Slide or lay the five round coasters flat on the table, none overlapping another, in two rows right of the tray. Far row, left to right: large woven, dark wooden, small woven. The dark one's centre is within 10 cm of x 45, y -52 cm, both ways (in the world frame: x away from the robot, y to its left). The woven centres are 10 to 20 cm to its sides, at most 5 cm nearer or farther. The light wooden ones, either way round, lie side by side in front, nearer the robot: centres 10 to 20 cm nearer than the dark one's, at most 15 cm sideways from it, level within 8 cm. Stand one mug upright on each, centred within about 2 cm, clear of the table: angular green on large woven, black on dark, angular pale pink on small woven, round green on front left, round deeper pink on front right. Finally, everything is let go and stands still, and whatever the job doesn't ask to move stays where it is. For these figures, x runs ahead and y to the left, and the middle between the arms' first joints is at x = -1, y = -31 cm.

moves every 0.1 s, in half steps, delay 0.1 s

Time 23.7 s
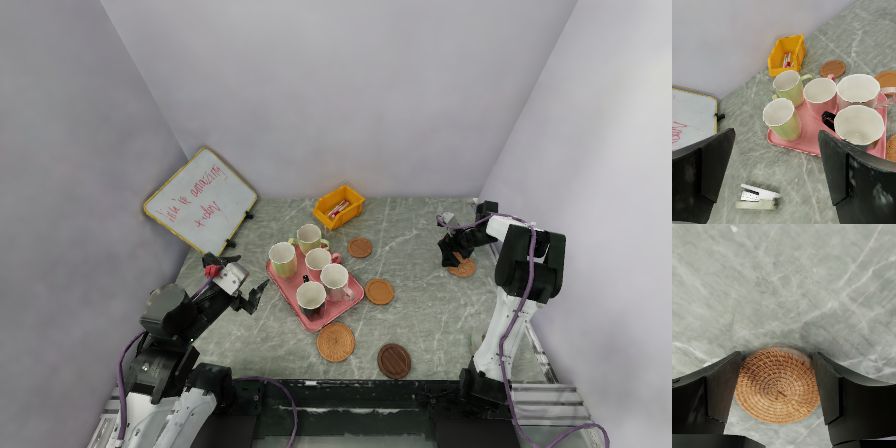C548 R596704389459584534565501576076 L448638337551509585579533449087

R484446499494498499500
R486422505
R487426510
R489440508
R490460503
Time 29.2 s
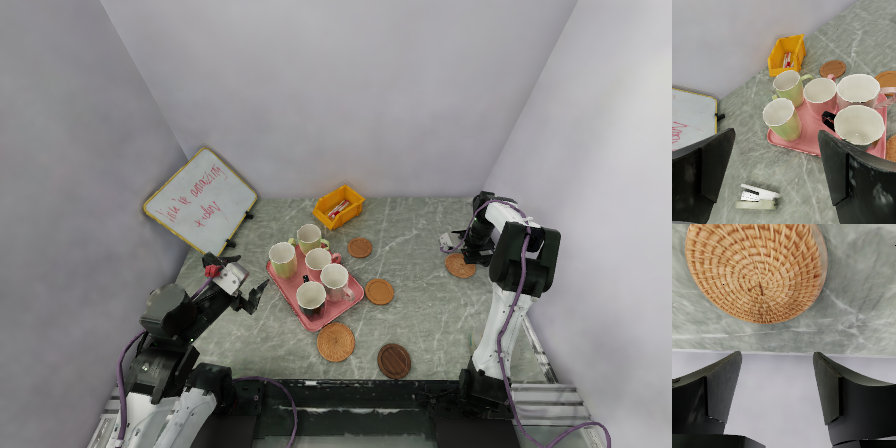C548 R619698385508600502491499600076 L448638337551509585579533449087

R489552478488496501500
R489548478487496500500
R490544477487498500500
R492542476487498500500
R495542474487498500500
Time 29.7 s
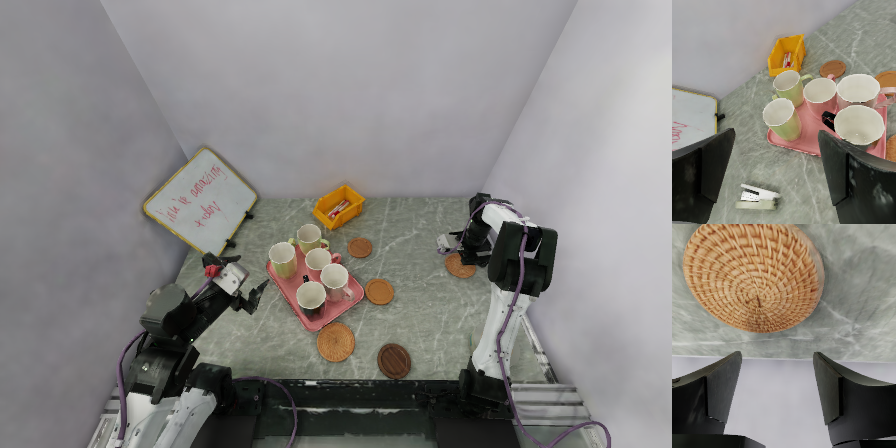C548 R618699385509600503489498599076 L448638337551509585579533449087

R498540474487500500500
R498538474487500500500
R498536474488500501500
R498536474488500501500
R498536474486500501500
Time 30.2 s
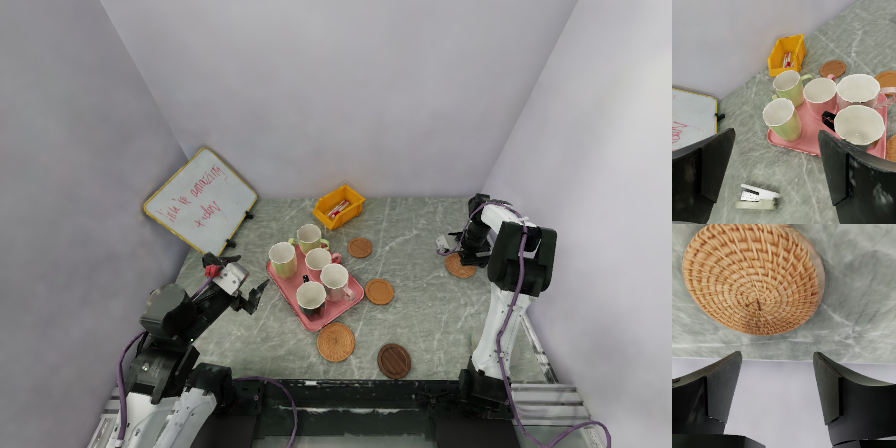C548 R618700385509600503489498599076 L448638337551509585579533449087

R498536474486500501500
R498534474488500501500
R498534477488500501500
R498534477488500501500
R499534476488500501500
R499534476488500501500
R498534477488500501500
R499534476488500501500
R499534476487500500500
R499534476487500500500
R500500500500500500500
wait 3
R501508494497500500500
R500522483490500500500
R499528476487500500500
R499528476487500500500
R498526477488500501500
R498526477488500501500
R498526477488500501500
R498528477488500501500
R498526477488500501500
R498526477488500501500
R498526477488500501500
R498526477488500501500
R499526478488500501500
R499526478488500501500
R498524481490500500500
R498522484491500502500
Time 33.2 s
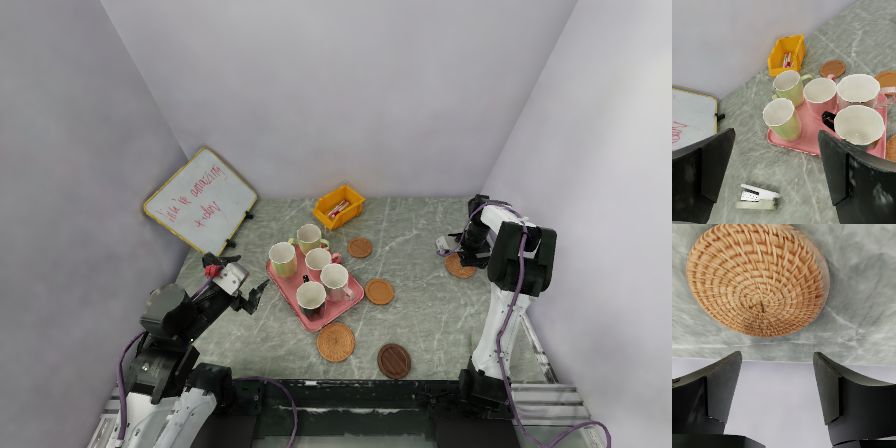C548 R618701385509600502489499599076 L448638337551509585579533449087

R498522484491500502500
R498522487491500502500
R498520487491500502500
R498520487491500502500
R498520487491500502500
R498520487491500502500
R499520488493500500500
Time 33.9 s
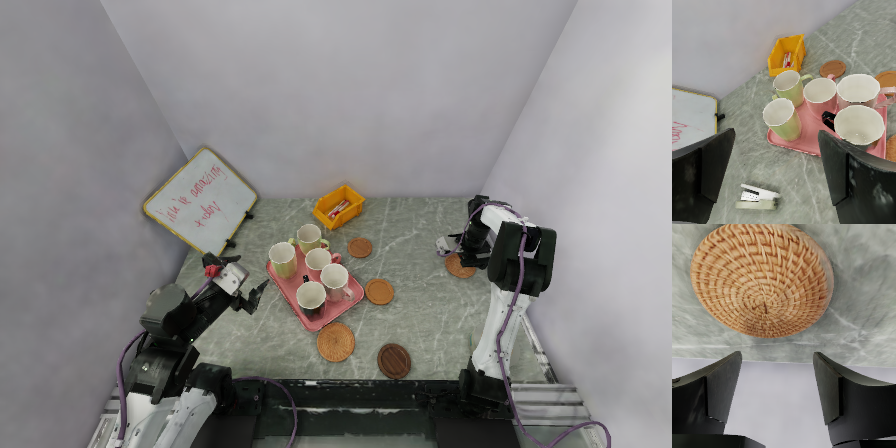C548 R618701384509600501489500599076 L448638337551509585579533449087

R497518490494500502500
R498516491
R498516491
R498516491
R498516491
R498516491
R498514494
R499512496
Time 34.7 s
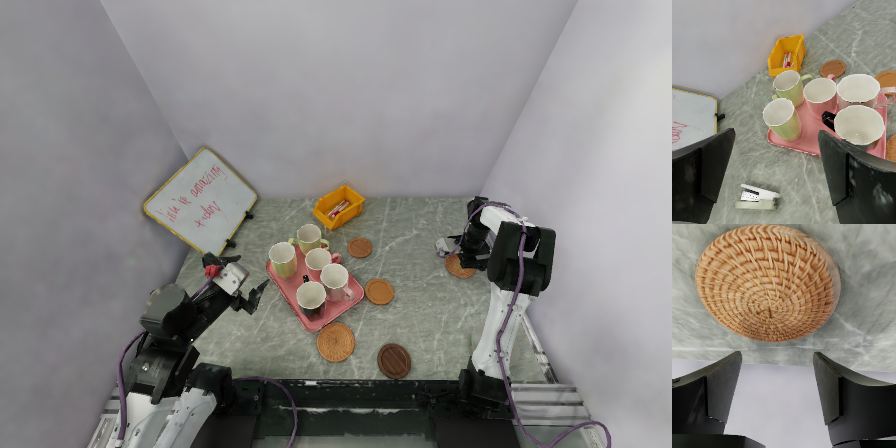C548 R618702383509600499489502599076 L448638337551509585579533449087

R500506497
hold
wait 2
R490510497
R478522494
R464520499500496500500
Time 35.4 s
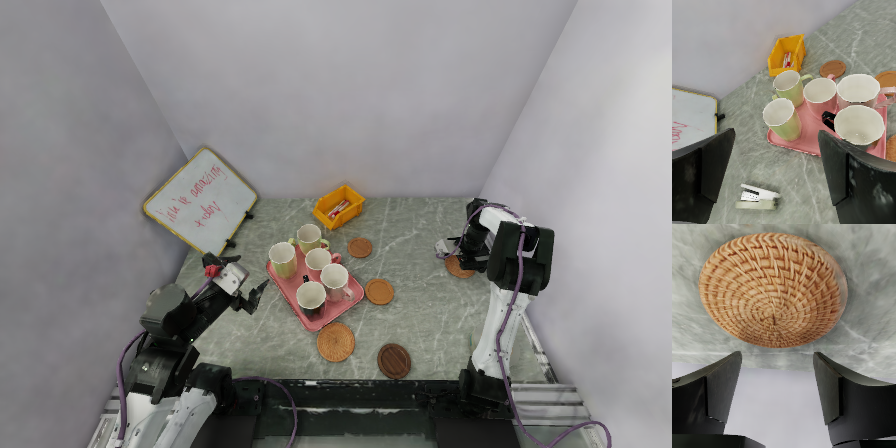C548 R617704381508600497489504599076 L448638337551509585579533449087

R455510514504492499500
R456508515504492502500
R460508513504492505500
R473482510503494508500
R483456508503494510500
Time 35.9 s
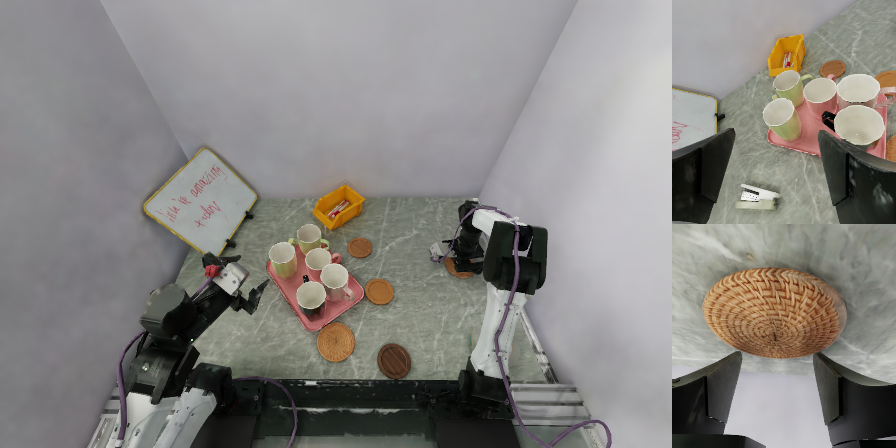C548 R615705382513599496489505599076 L448638337551509585579533449087

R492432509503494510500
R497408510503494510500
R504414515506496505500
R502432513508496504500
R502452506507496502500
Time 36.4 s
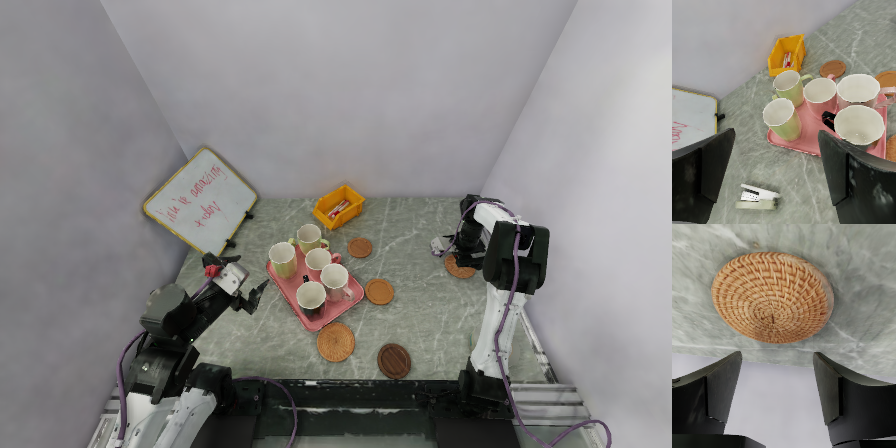C548 R613700382510599494487507599076 L448638337551509585579533449087

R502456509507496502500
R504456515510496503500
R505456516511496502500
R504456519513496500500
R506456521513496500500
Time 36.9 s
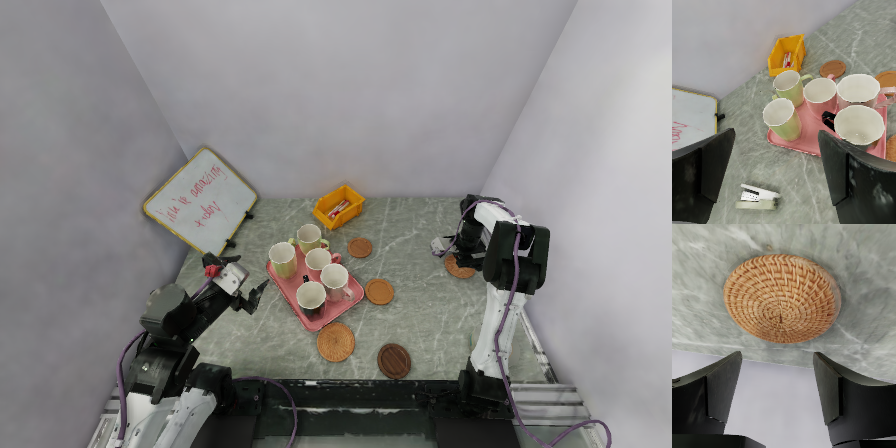C548 R613699381509599492487509599076 L448638337551509585579533449087

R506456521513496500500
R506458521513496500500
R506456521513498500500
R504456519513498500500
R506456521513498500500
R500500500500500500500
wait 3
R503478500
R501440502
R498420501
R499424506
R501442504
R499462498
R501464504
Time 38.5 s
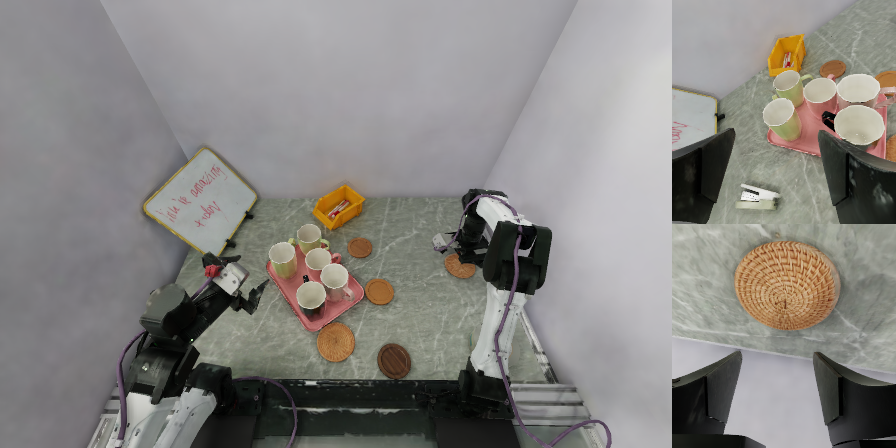C548 R613694380509599489487512598076 L448638337551509585579533449087

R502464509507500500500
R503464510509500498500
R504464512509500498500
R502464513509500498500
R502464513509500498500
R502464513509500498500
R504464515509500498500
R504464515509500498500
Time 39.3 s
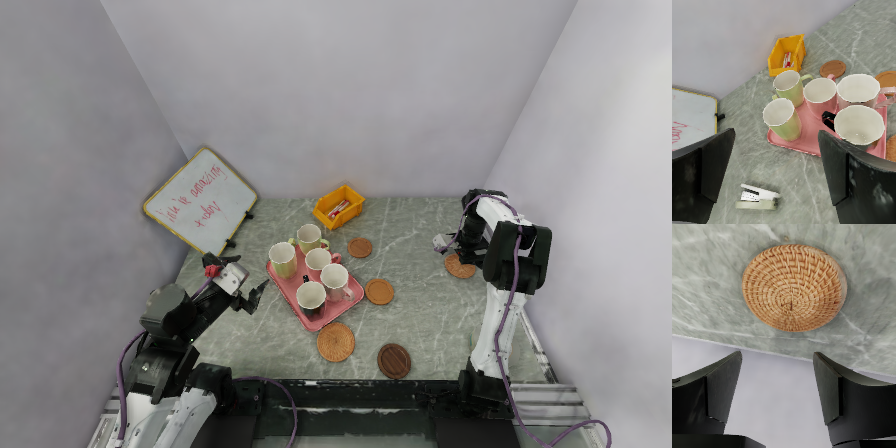C548 R612694379508599488487513598076 L448638337551509585579533449087

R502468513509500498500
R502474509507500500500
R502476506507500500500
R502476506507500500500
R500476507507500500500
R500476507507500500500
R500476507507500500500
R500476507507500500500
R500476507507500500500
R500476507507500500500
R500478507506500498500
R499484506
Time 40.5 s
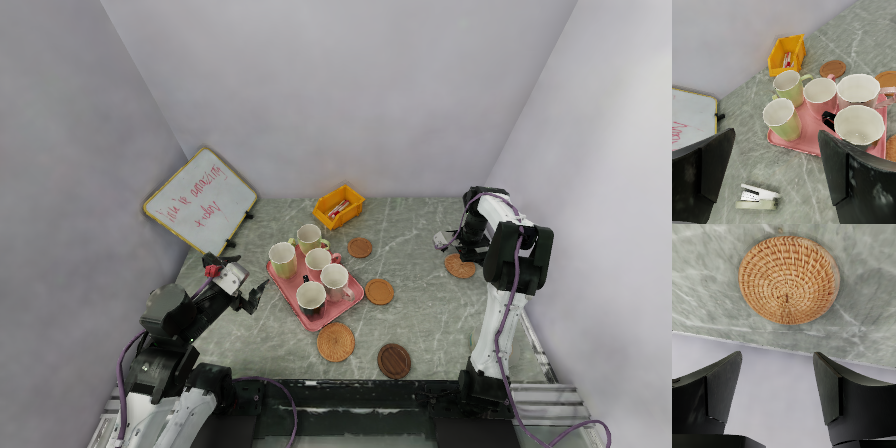C548 R613691380509599490487511599076 L448638337551509585579533449087

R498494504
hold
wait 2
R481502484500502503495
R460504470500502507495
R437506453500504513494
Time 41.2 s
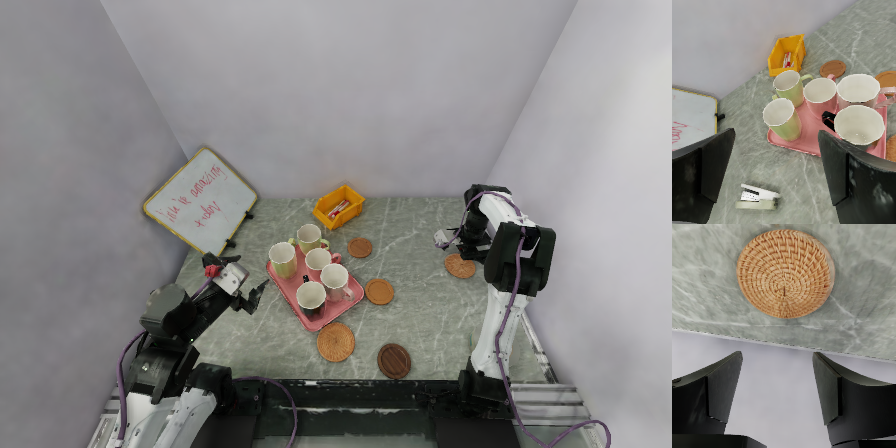C548 R613689380509599492487509599073 L448638337551509585579533449087

R418508444499504516500
R409514449500504517500
R430520463501504514500
R431524462501506514500
R429524459502506516500
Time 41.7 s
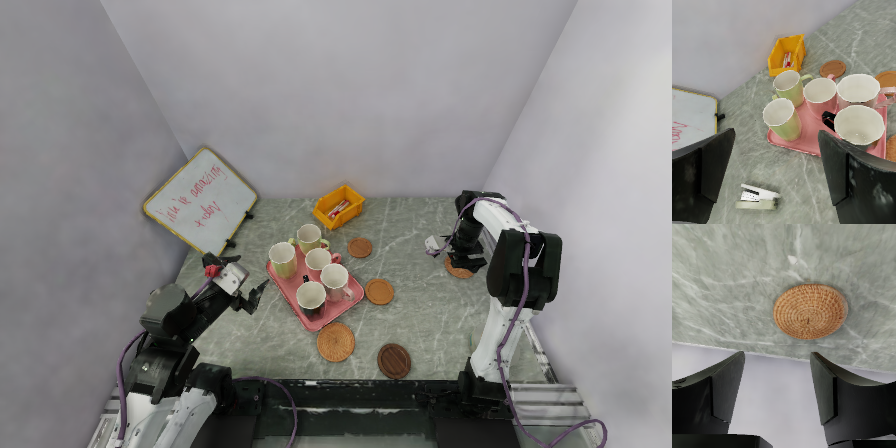C548 R600687370503600492488508599069 L448638337551509585579533449087

R419524449500508517500
R430520460501506514500
R428518464502506516495
R427524457500506517495
R418526444499506518500
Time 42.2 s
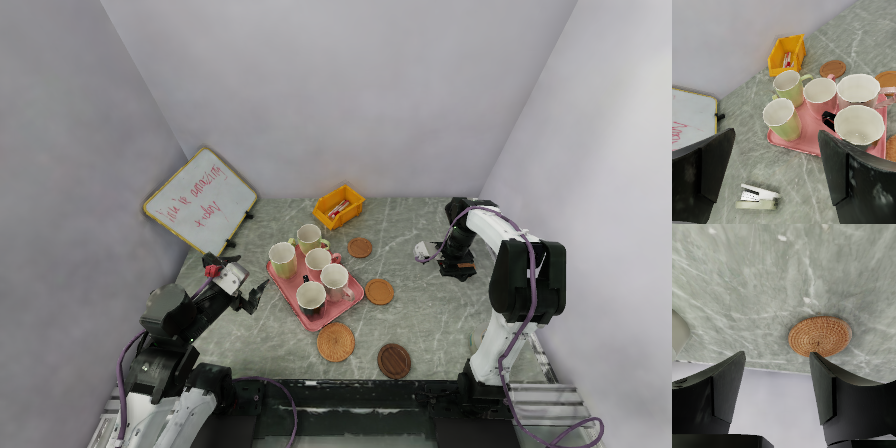C548 R589687363496600494490506599066 L448638337551509585579533449087

R429522456499506516500
R427520460499506516500
R426522458500508517500
R417528443496508518500
R429524453498506517500
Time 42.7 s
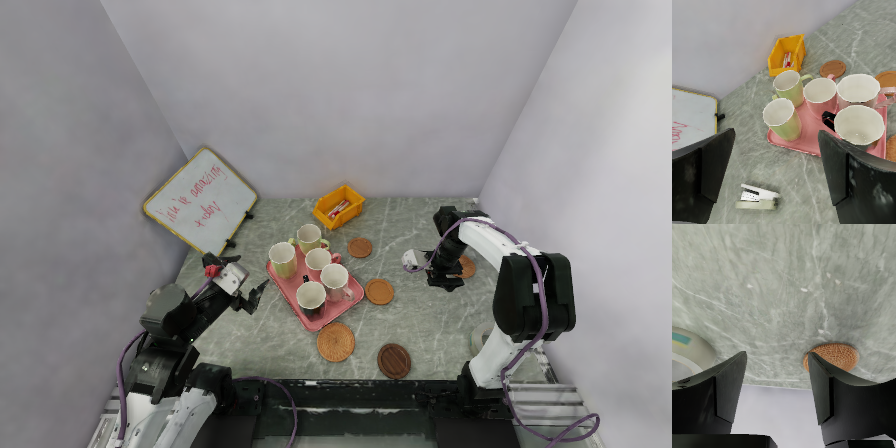C548 R577688354489599495491504600065 L448638337551509585579533449087

R429522456498508517495
R426524455498508517495
R417528443496508518500
R429524453496506515500
R431520455498508517500
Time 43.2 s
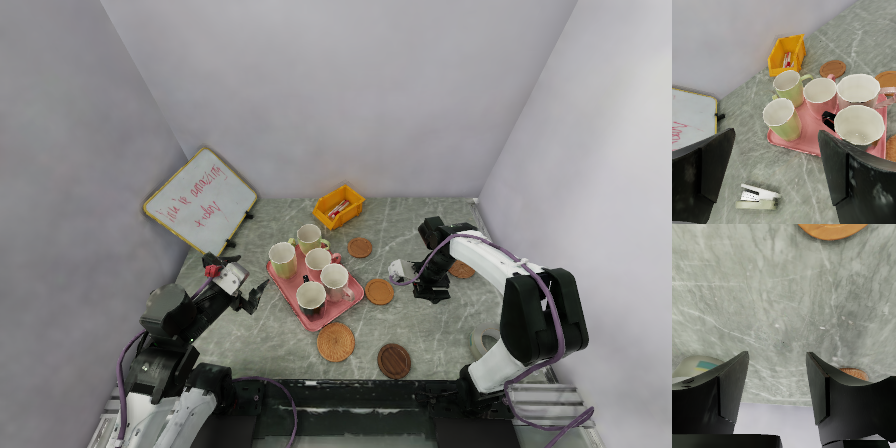C548 R565688345482598496492503600060 L448638337551509585579533449087

R428522454496510518500
R417526443494510519500
R429524453495508516500
R429522453496510518495
R428522454496510518495
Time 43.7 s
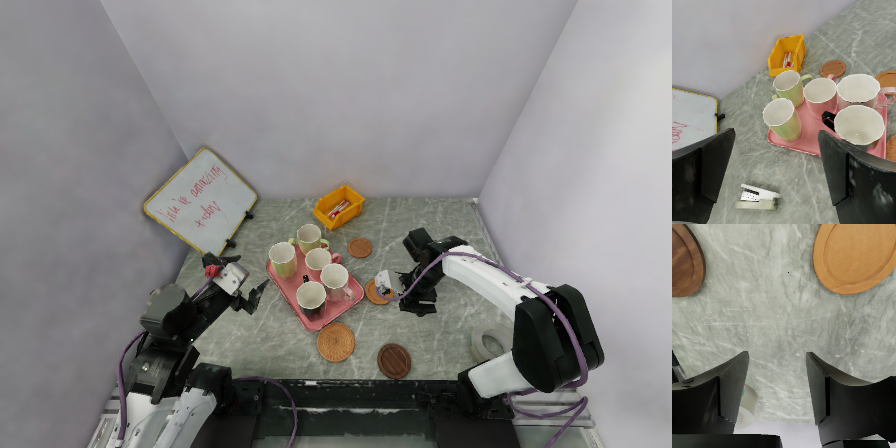C548 R553688336475597497494502600060 L448638337551509585579533449087

R417524443496510518500
R431522455495508516500
R429522456495510516500
R429522456495510516500
R418524444496510518500
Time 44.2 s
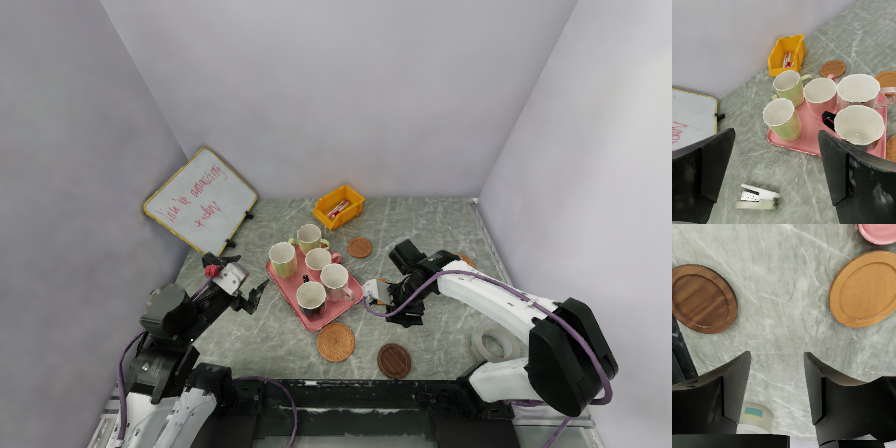C548 R542688328468595498497501600056 L448638337551509585579533449087

R429522453495506516500
R430520457496510518495
R426520458496512518495
R416524445496510518500
R432522456496508515500
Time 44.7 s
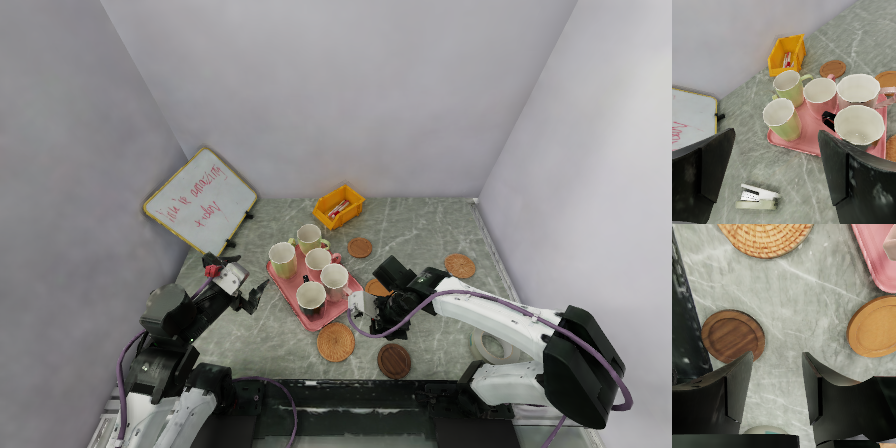C548 R529689318461592499499501600051 L448638337551509585579533449087

R432520463498510514500
R431520465499512516500
R418520454500512517500
R434520462500510513500
R463538478501512512500
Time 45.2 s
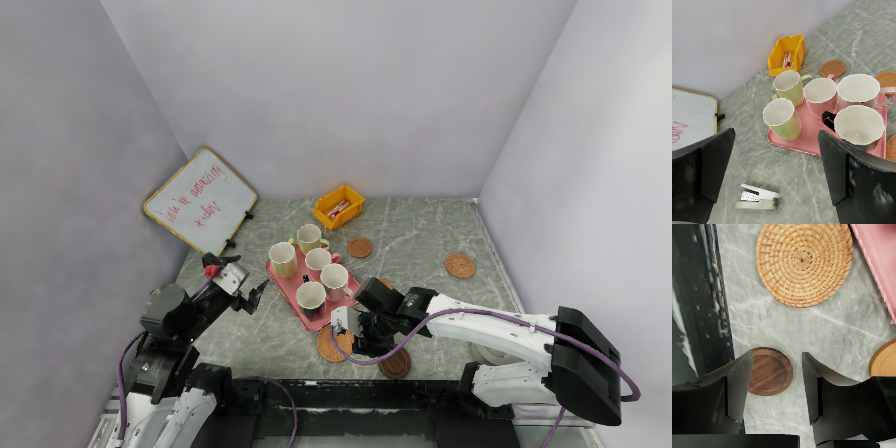C548 R517690308454589498499502600051 L448638337551509585579533449087

R489556488502512509500
R502568486500510507500
R499556486502504509500
R495538496504502512500
R495528504506502511500
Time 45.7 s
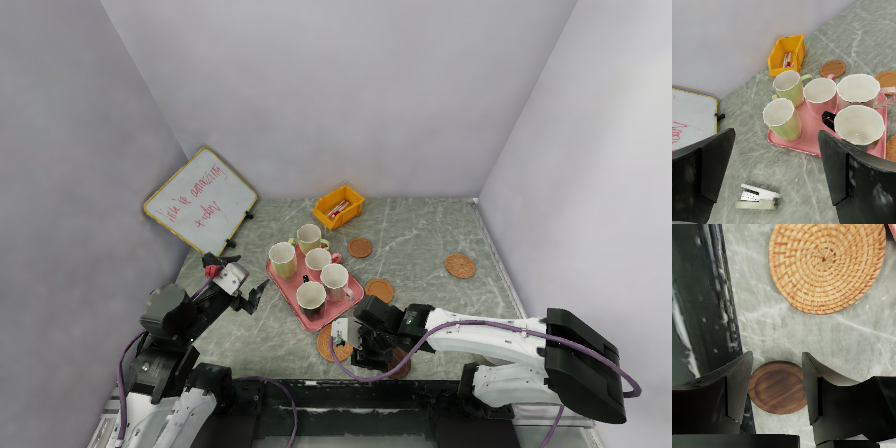C548 R517698304453588499504503600051 L448638337551509585579533449087

R500524503504502509500
R504524505502500506500
R508526504
R510526503
R511526502
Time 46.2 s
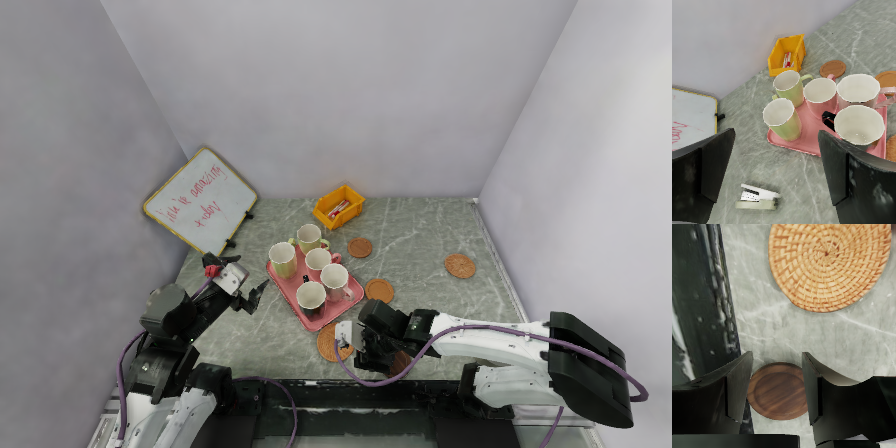C548 R519700304451587501505502600051 L448638337551509585579533449087

R506524501
R500520500502496503500
R496518501502496503500
R496516501501496504500
R496516501501496504500
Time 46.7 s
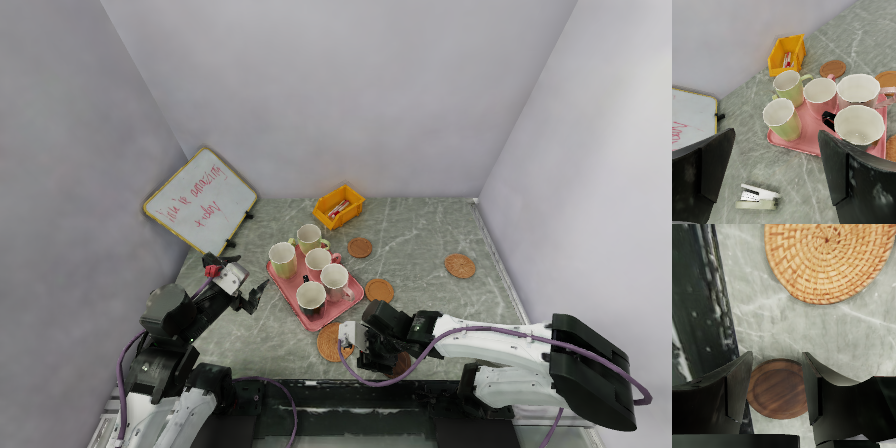C548 R521701304451587501506502600051 L448638337551509585579533449087

R496516501502496503500
R496516501
R496516501
R496516501
R496516501
R496516501
R496510501
R496506501
R497504500
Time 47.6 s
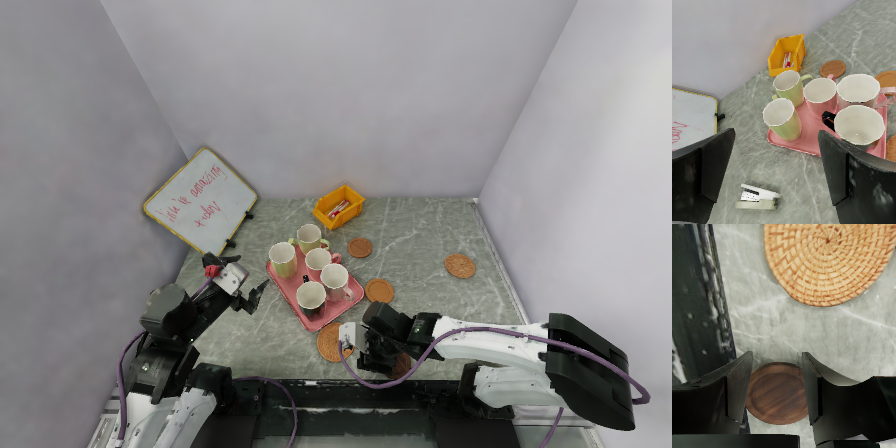C548 R520702304450586502505501600051 L448638337551509585579533449087

R500506500
R500506500
R502506499
R500504497
R500504497
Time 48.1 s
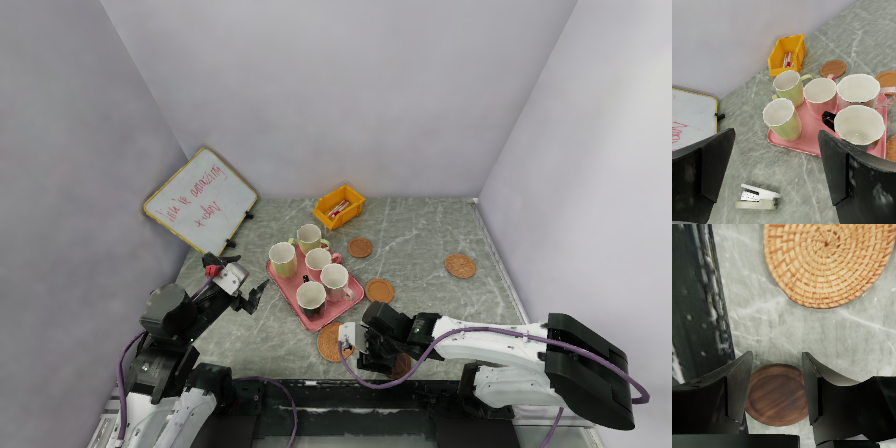C548 R520702304449586502505500600051 L448638337551509585579533449087

R500504497
R500504497
R500504497
R500504497
R518514497
R532524496
R542522493498484501500
R500500500500500500500
R500500500500500500500
R496500498499504496500
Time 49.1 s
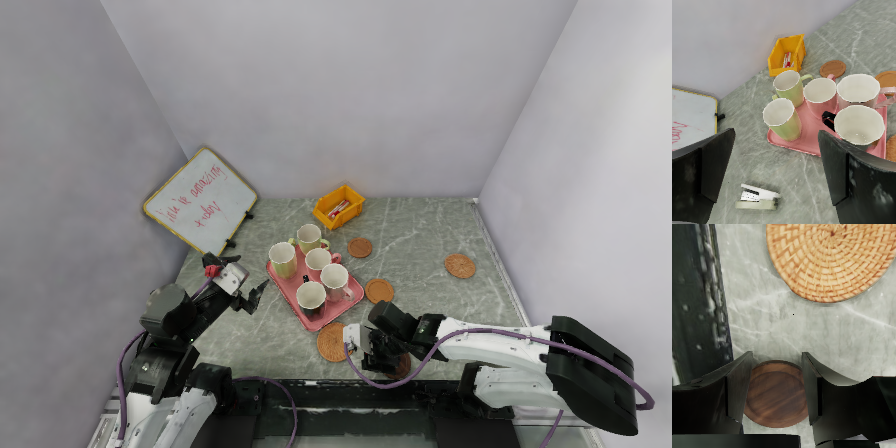C548 R522704304447585501502500600051 L448638337551509585579533449087

hold
R498500501499504496500
R498500501499504496500
R498488501
R497460502499502498500
R498434501500500500500
R498422501
R497434502
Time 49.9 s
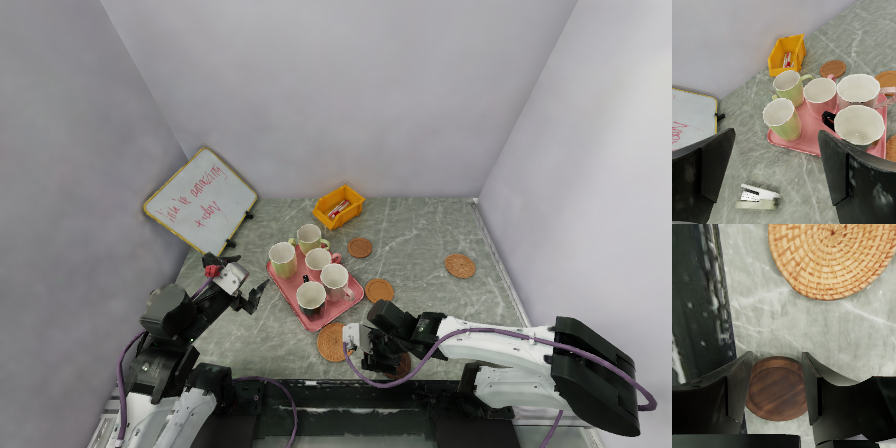C548 R522701304448585500502501600051 L448638337551509585579533449087

R502460499
R505484496
R502486499
R496482501
R494482502
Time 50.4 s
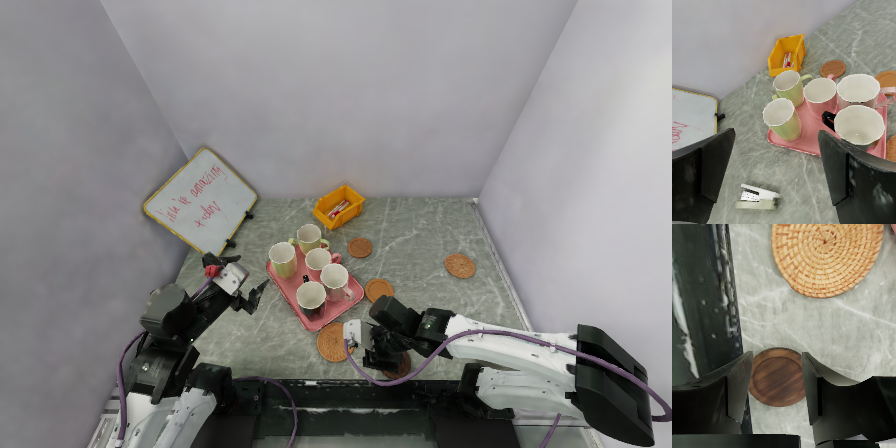C548 R522696304448585501502501600051 L448638337551509585579533449087

R492482503
R492482506
R494482505
R492480506
R492482503
R492480503
R491480504
R491480504
R465476506501502502500
R440470507500504500500
R440470507
R453490511501508502500
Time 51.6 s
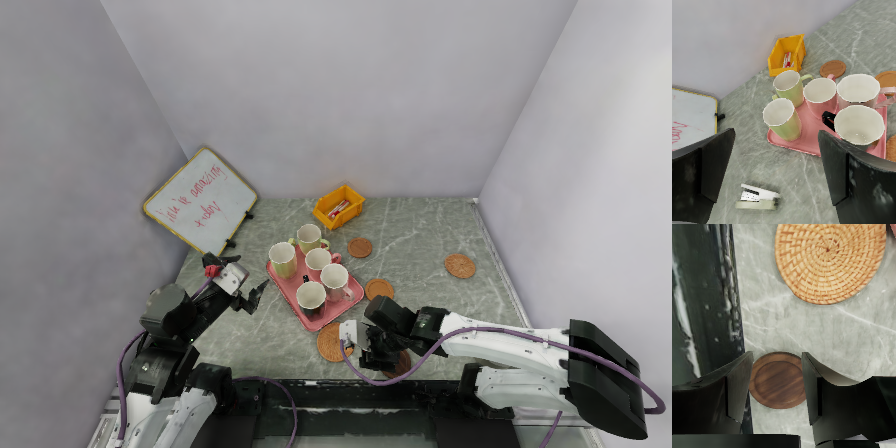C548 R519696303449586498500502600051 L448638337551509585579533449087

R471510512502512503500
R478518511502512503500
R493520508503510500500
R508518504503508500500
R514514502503506500500
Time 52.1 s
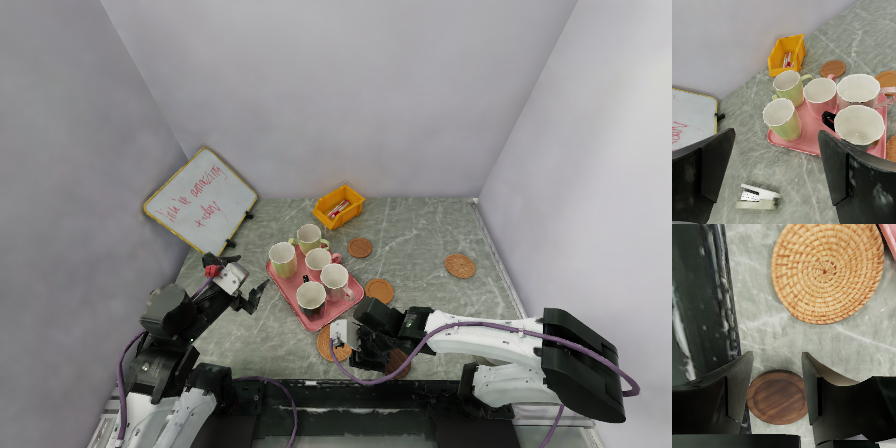C548 R515699304450586499502502600051 L448638337551509585579533449087

R515510504501506502500
R513504508502506503500
R509500508504506505500
R509500508504504505500
R509500508502504503500
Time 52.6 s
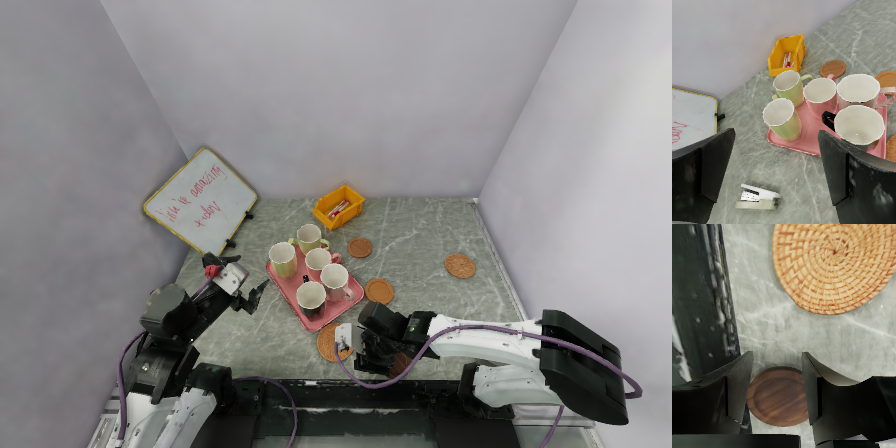C548 R519702303450587499503503600051 L448638337551509585579533449087

R506498508
R500494507
R498492504
R498492504
R498492504
R498492504
R498492504
R498492504
R500494503
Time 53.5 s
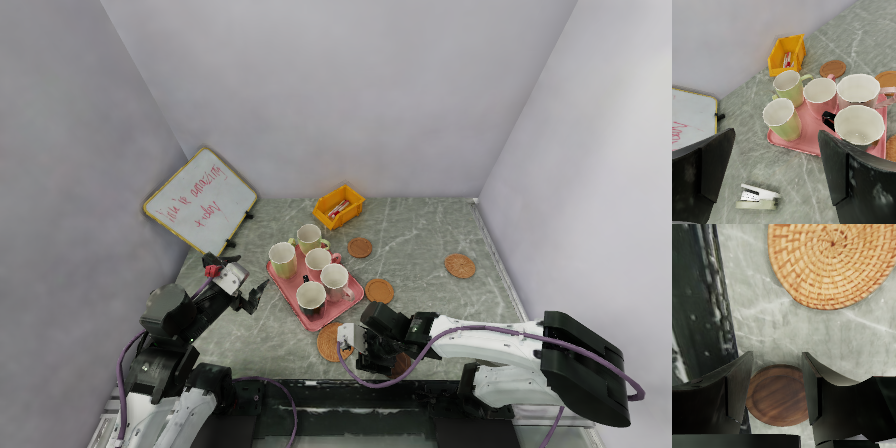C548 R520703303450587500504502600051 L448638337551509585579533449087

R500496503
hold
hold
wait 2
R512510503
R520518503
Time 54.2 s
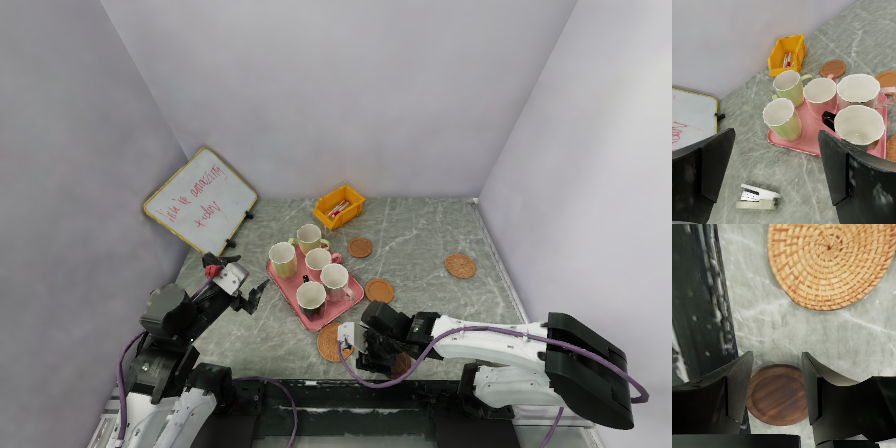C548 R519702304449586501505502600051 L448638337551509585579533449087

R532518499500486500500
R535510494501470502500
R540502490501456502500
R548502484499446498500
R558504481498440497500
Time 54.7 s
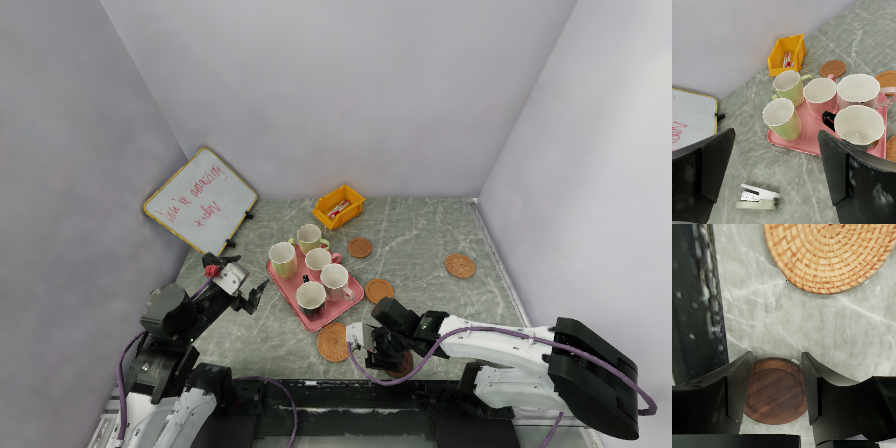C548 R525703305448585498496499600051 L448638337551509585579533449087

R566506478496436495500
R578504484494434495500
R582502489495434496500
R590500503494442495500
R592498509494450495500
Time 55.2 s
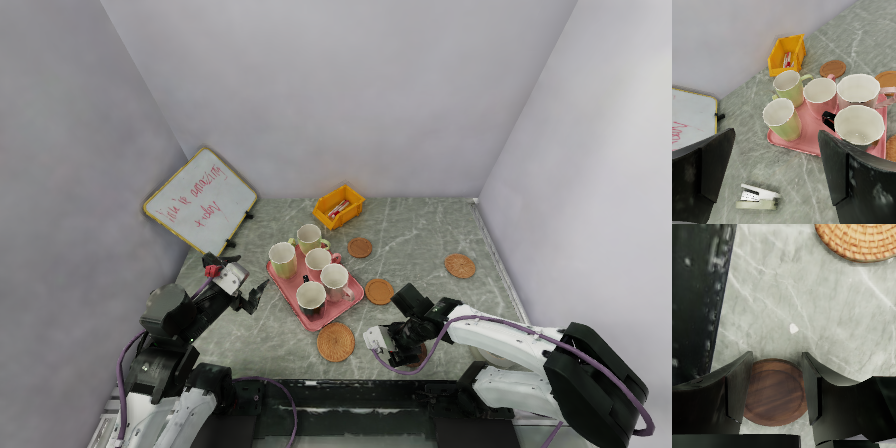C548 R536704308449585485468498595051 L448638337551509585579533449087

R570498500492460493500
R562498499492470496500
R557498502494480495500
R547498499492486493500
R534498495492490493500
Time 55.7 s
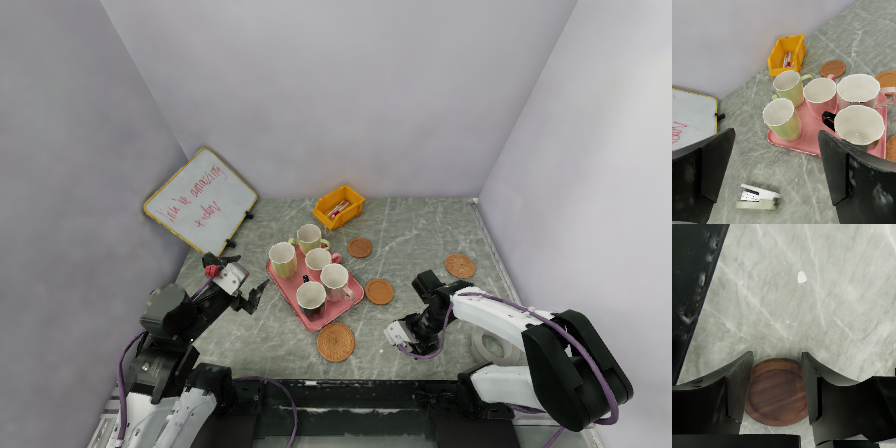C548 R548704313451584478456497590051 L448638337551509585579533449087

R512472483492488493500
R503448480492492493500
R494424479492494493500
R488408477494496495500
R493432470488498494500
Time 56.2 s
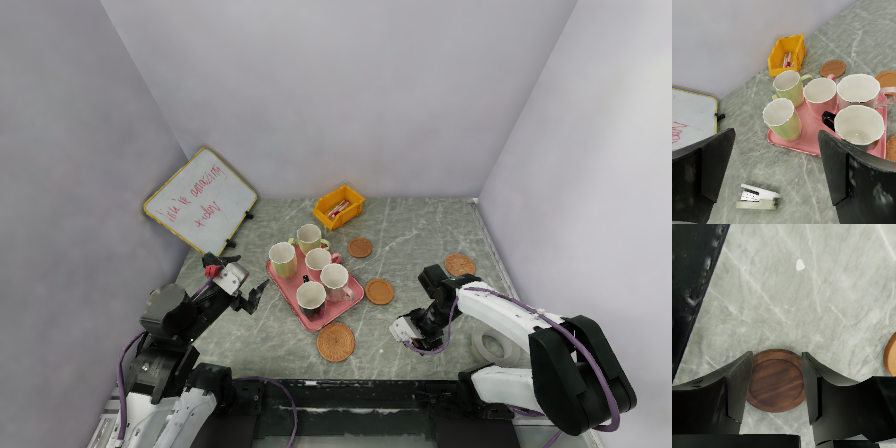C548 R549698315452585479452494588051 L448638337551509585579533449087

R502462466483502490500
R508484467480502490500
R507490472484502492500
R504490479487502492500
R502490483488502494500
